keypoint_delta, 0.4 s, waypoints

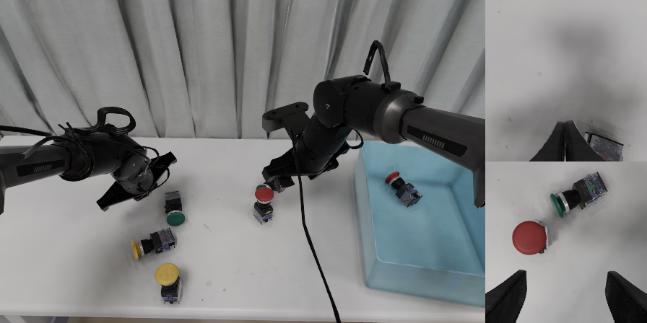R 99 425 438, -15 94 30, 89 -1 45, 63. L -200 499 477, -9 87 48, 77 -25 59, 0. Camera 556, 0 66 75, 100 -1 0

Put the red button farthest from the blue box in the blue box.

R464512499492499498504499506 L500500500500500500500500500
